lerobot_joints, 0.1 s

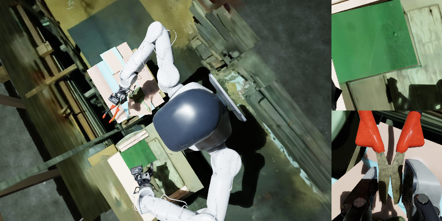R joints 10 26 -34 -123 -25 -7 17, 331 -394 175, 69 27 -67, 37 -93 0, 26. L joints -8 -48 20 -86 35 -54 -3, 404 70 225, -18 -69 -70, -97 26 0, 112. Camera 175 -4 1297, -9 -14 -99, -84 55 0
{"right_j1.pos": 10.3, "right_j2.pos": 26.1, "right_j3.pos": -33.5, "right_j4.pos": -123.4, "right_j5.pos": -24.5, "right_j6.pos": -7.3, "right_j7.pos": 17.1, "right_grip.pos": 21, "left_j1.pos": -8.0, "left_j2.pos": -48.0, "left_j3.pos": 20.3, "left_j4.pos": -86.0, "left_j5.pos": 35.1, "left_j6.pos": -54.2, "left_j7.pos": -2.6, "left_grip.pos": 93}

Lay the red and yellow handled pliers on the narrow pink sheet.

{"right_j1.pos": 8.0, "right_j2.pos": 27.6, "right_j3.pos": -31.4, "right_j4.pos": -123.6, "right_j5.pos": -21.1, "right_j6.pos": -1.9, "right_j7.pos": 16.6, "right_grip.pos": 0, "left_j1.pos": -11.2, "left_j2.pos": -49.2, "left_j3.pos": 25.5, "left_j4.pos": -86.0, "left_j5.pos": 34.9, "left_j6.pos": -52.8, "left_j7.pos": 0.7, "left_grip.pos": 93}
